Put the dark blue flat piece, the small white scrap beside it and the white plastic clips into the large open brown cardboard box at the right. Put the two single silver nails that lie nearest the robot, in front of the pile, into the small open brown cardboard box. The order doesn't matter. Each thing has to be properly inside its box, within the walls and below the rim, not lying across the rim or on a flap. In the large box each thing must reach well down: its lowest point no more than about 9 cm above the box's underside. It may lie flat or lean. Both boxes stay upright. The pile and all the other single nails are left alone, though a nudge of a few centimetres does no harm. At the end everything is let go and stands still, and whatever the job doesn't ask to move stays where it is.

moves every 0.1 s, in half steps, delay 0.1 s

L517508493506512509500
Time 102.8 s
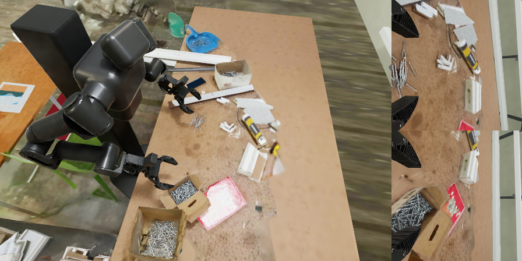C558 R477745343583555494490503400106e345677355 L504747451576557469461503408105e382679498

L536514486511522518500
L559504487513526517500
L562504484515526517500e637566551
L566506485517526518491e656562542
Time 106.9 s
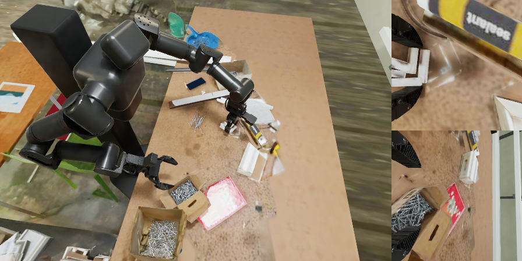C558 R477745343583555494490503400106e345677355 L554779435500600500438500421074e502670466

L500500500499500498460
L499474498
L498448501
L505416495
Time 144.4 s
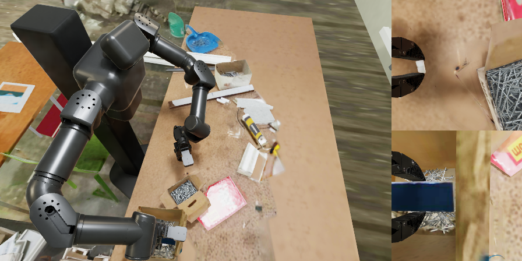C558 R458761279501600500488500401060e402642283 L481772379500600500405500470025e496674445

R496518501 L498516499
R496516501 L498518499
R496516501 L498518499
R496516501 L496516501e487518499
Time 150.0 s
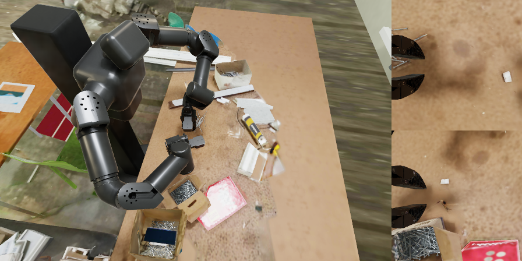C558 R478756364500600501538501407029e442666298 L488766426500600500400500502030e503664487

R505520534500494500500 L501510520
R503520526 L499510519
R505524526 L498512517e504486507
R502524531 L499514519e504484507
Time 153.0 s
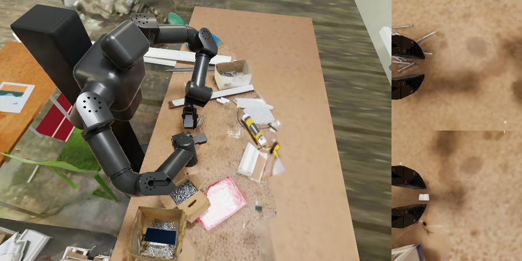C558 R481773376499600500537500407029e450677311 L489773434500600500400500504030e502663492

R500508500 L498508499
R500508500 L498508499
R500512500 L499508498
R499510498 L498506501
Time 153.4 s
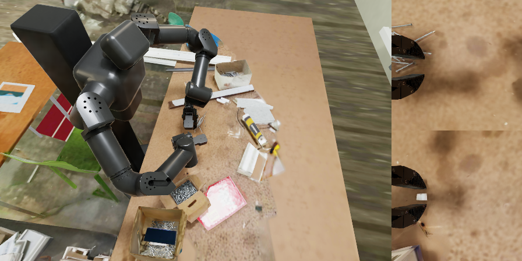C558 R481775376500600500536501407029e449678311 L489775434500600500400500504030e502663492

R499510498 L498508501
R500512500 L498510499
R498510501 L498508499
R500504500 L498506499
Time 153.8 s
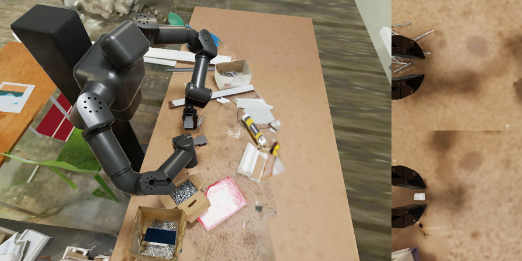C558 R481777376500600500536501407029e449678312 L489776434500600500400500504030e501664491

L498506501
L498508501
L498508501
L498508499
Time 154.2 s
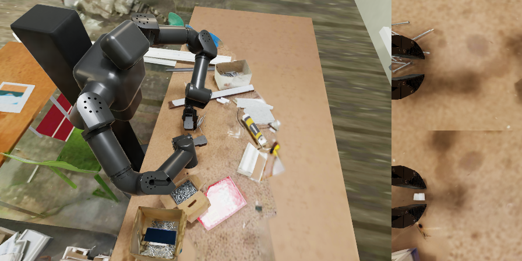C558 R481777376499600500536501407029e449679312 L489777434500600500400500504030e501664491

L498508499
L500500500
hold
hold
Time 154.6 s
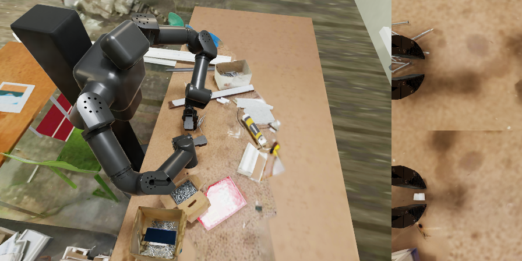C558 R481777376499600500536501407029e449679312 L489777434500600500400500504030e501664491

hold
L500498508
L500498516
L501498527
L502498531
L501500535
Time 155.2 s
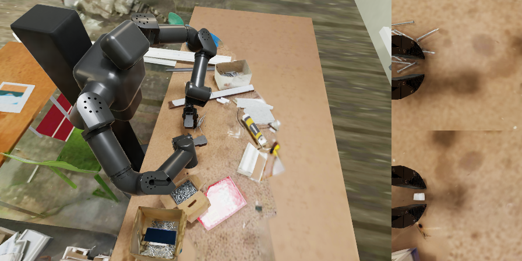C558 R481777376499600500536501407029e449679312 L490777439500600500400500504030e500663495

L501500535
L501500527
L501500518
R500500500500500500471 L498500509500500500471
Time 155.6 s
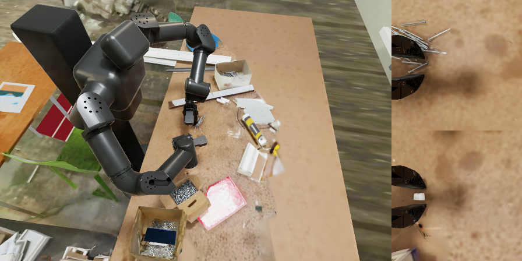C558 R481777376499600500536501407029e449679312 L490777443500600500400500504030e499661499

R500500500500500500471 L499500504500500500471
R500500500500500500481 L498500501500500500480
R500500500500500500488
R500500500500500500488
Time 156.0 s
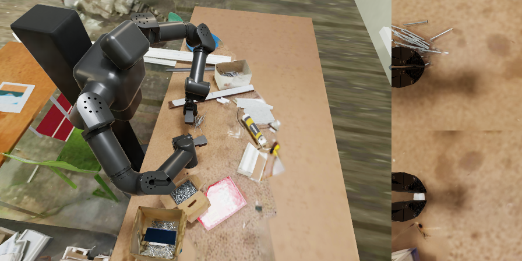C558 R481777376499600500536501407013e449678312 L490777444500600500400500504000e499661500

R500500500500500500488
hold
R500482500 L500482500
R500464500 L500464500
R504430499 L505428497
R503404497 L507402496
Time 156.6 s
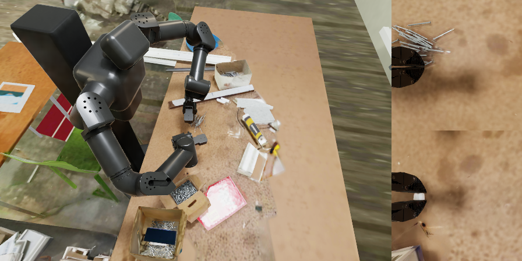C558 R481772376499600500536501407013e449677311 L489772445499600501400499503000e499659501

R506436498 L513436493e498478517
R506480498 L511480495e498498507
hold
hold
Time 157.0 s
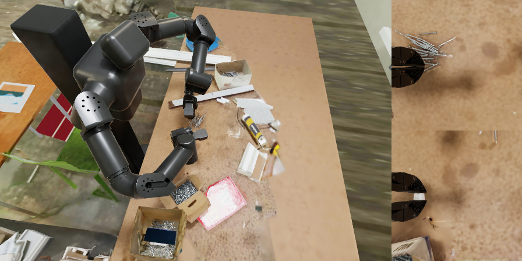C558 R481762376499600501536501407013e450673308 L490762444500600500400500504000e499655504

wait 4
L501504496500500500527
L499508490500500500527
L499508488500500500522
L499508488500500500508
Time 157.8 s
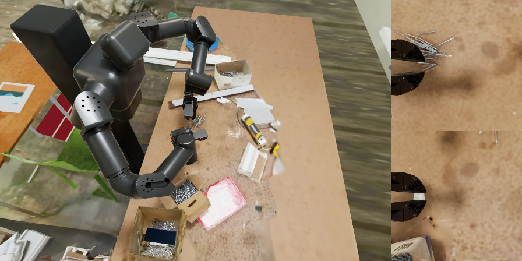C558 R481762376500600500536501407013e450673308 L490763444500600500400500504022e499655503

L501508487
L499508488e510496483
L499508488e510494483
L502510491
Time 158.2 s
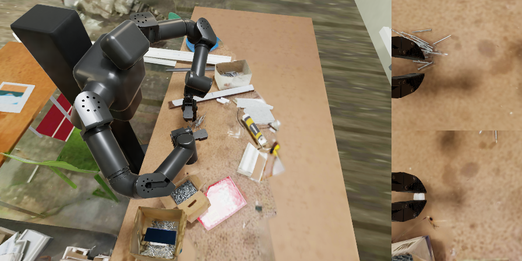C558 R481762376500600500536501407013e450673308 L489765441500600500400500504027e500656500

L502508493
L500510492
L497512490
L497510490
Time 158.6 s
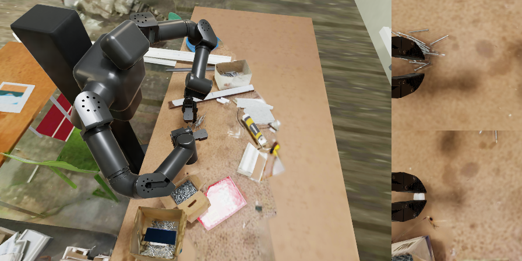C558 R481762376500600500536501407013e450673308 L489766440500600500400500504027e501657498

L497510490
L499510488
L497508490
L499508490
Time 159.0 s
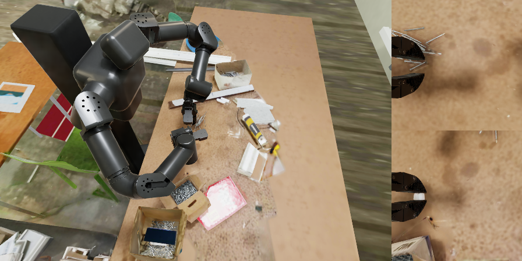C558 R481762376499600500536501407013e450673308 L489768438500600500400500504027e502658496

L499510488
L499508488
L499508490
L501510487
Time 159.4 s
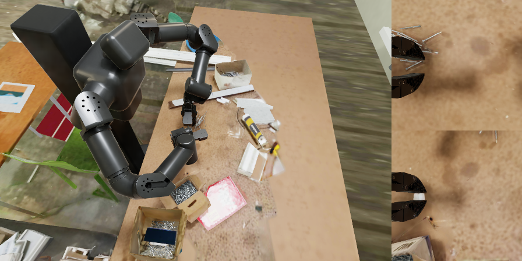C558 R481762376499600500536501407013e450673308 L488770436500600500400500504027e502660494

L501510487
L501510487
L501510487
L501508489
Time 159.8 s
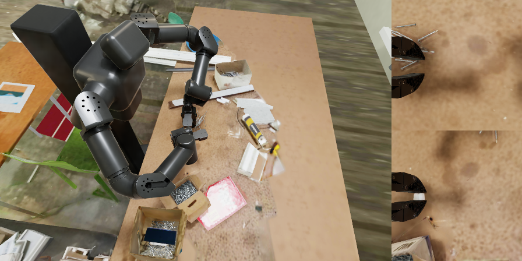C558 R481762376499600500536501407013e450673308 L488772434500600500400500504027e502661492

L501510489
L501512489
L498510492
L499512496
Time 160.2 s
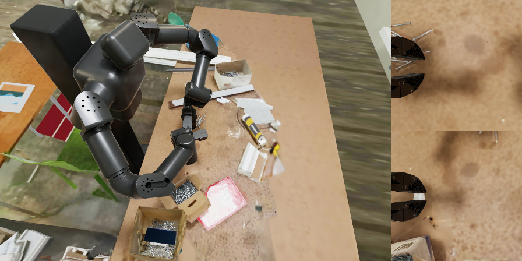C558 R481762376499600500536501407013e450673308 L488774433500600500400500504027e502662490

L499514498
L500514500
L498512499
L499508498
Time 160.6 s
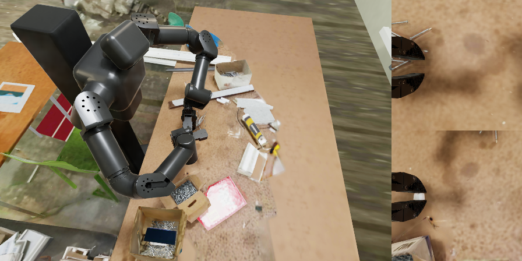C558 R481762376499600500536501407013e450673308 L488776432500600500400500503027e502664489

L500508500
L500508500
L498508501
L498508499
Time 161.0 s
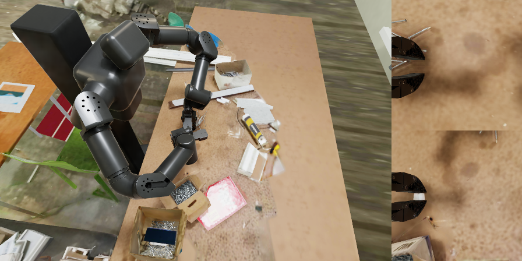C558 R481762376499600500536501407013e450673308 L488777432500600500400500503027e502664489

L500508500
L500510500
L500510500
L500500500
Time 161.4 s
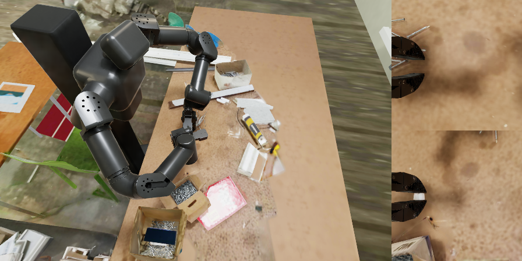C558 R481762376499600500536501407013e450673308 L488778432500600500400500504027e502665489

hold
hold
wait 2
L504500507
L508500514
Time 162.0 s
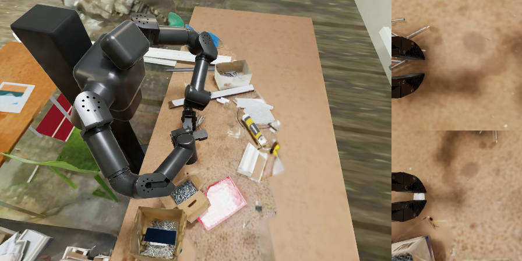C558 R481762376499600500536501407013e450673308 L488778432500600500400500504027e502664489

L507500525
L504500532
L501500535
L501500537
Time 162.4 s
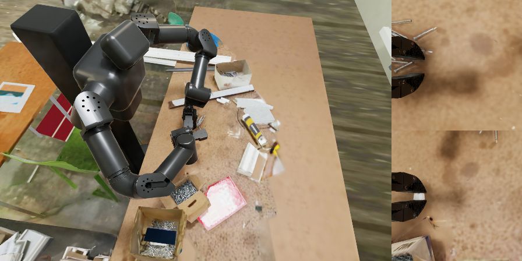C558 R481762376499600500536501407013e450673308 L489778437500600500400500504027e501663493

L502500532
L501502529
L501502520
L501502518
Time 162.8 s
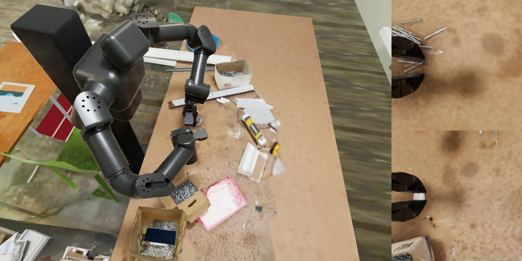C558 R481762376499600500536501407013e450673308 L489778442500600499400500504027e500661498

L499502513502500501474
L500502508502500501474
L500502506501500502482
L497502505500502500495
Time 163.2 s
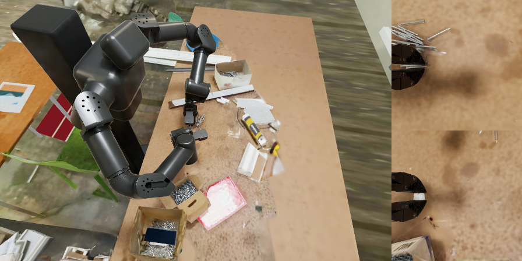C558 R481762376499600500536501407013e450673308 L490778443500600500400500504006e500661499

L497502505500500500495
L497502505502500499495
L497484505
L499466502
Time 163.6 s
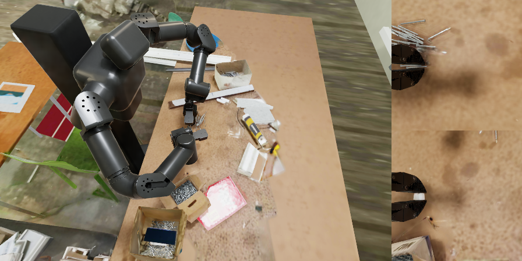C558 R481762376499600500536501407013e450673308 L489778444500600500400500504006e500660499

L507428494
L509400496e497462530
L511434493e495478522
L510478491
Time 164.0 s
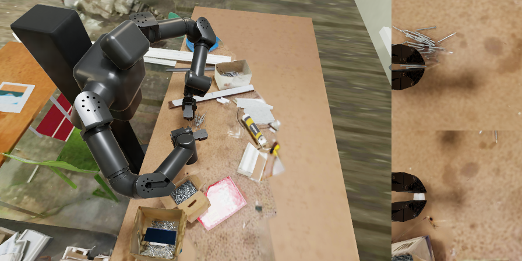C558 R481762376499600500536501407013e449673307 L489763444500600500400500504006e500655502

L503498497
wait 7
R493488473500504500490 L499494471495488505495
R486476448500508500490 L498490445492478508495
R492474444500510500490 L506490443493478506495
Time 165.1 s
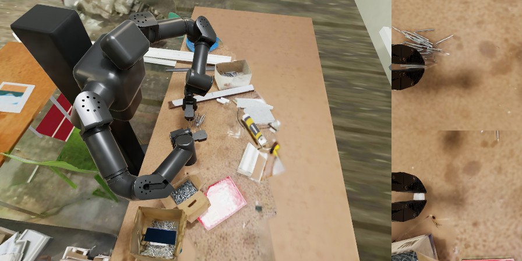C558 R480761372499600500534501406013e447672305 L489762440497600499400497498006e500655502

R493472448499508498490 L502492444493478506495
R490470445499508498490 L500490438491476506495
R486468440500510500490 L499490434491476506495
R490468439500510500490 L502490435491476506495
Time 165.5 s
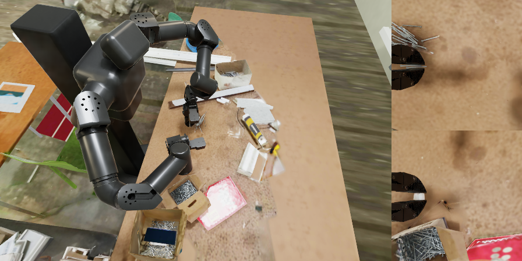C558 R477755361499600500528500404013e439666297 L488760428493599492402492482006e502657497

R490470439499508498490 L502490435492474508495
R490470439499508498490 L502490435492474508495
R488468439499510498490 L502490435492474508495
R490468439499510498490 L500490436492474508495e497526480
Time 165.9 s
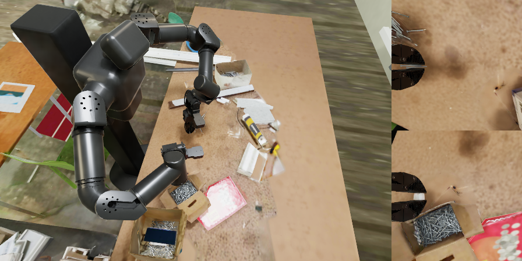C558 R474749348499600500521500402013e430659290 L488758414489598485408484465006e503660492

R488468439500510500490 L502490435493476506495e495528481
R488468437499510498490 L497490435492476508495
R489468437499510498490 L497488435492474508495
R489468437499510498490 L500490438492474508495
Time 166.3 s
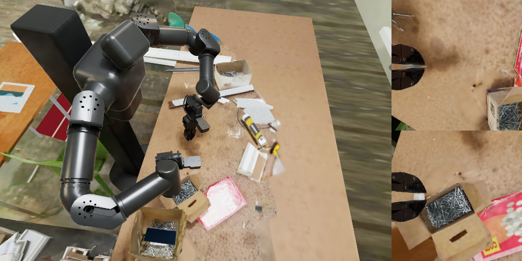C558 R470743336499600500514500401013e420652285 L488755401487596477417477450006e502664488

R490468439499510498490 L498490436492476508495
R489470437499508498490 L500490436492474508495
R490470439500508500490 L497490435492474508495
R489470435499510498490 L498490436492474508495
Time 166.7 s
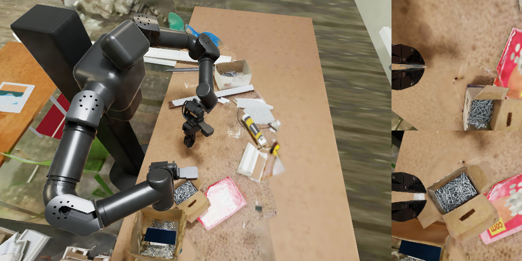C558 R467738323499600500508501400013e411645283 L488753388486594469429469437006e502668484

R489472435499512498490 L498490436492476508495e486536479
R488476431498512499490 L498490436492476508495e484538477
R488480433499510498490 L495490435492474508495
R488484431500510500490 L498488436492474508495
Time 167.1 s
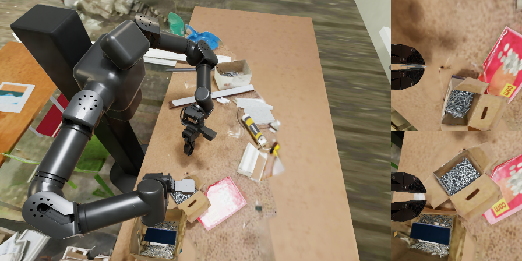C558 R464732309500600501500501400013e402639283 L488750373488591460446460426006e499675479

R487488429498510501490 L496490437492474510495
R488492431498510499490 L498492436492474510495
R486496431499510498490 L495496435492476508495
R486500429500510500490 L495498435492476508495
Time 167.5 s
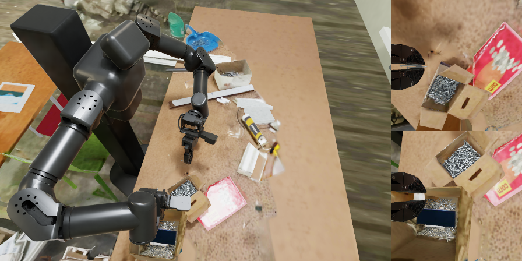C558 R461731296500600500494500400013e397636283 L487749361490588453461453421006e496680474

R486510431500510500490 L496502437492474508495e468542465
R488518437499508498490 L498504436494474508495e465542462
R487536450 L494508437492474510495
R490550461 L495508435492474510495
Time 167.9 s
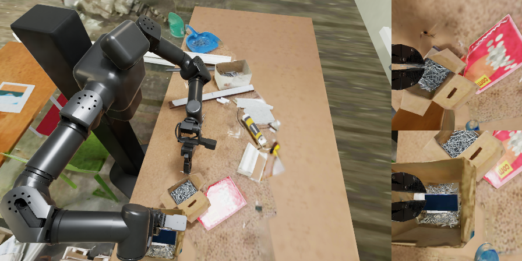C558 R458734283501600500489500401013e395635283 L487749347494585447479447418006e491687466

R491564482 L498516438494476510495
R495572495 L496520437494478508495
R494570502 L499522442493478506495
R494540502 L496514468497488505495
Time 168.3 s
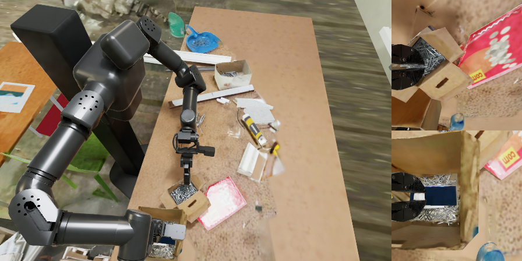C558 R458747279501600500488500401013e396637283 L487752334499581442496442419006e485692457

R496534501 L497522482
R500538500 L503530481
R497540503 L499530482
R499530502 L497524488
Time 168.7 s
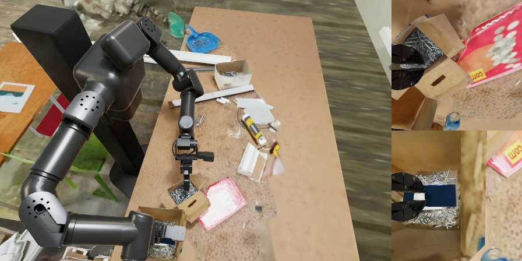C558 R457755279501600500488500401013e399640283 L487756329499581441500441419006e482693451

R499524502 L499520496
R498520501 L498520499
R498518501 L498520501
R501516502 L496516501
